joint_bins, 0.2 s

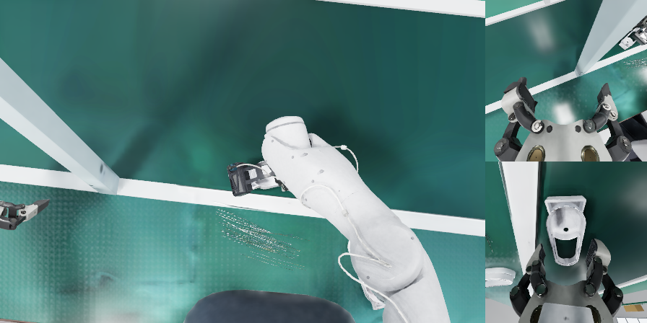R joints -12 -95 -31 -33 -43 -49 31, 482 -33 20, 4 1 -100, 94 34 4, 85. L joints 103 -69 -136 -112 33 -49 -67, 346 455 251, 74 -29 -61, -36 -93 1, 121. Camera 182 20 1312, 23 3 -97, 12 -99 0

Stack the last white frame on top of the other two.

124 124 126 139 123 126 121 179 128 128 128 128 128 128 128 255
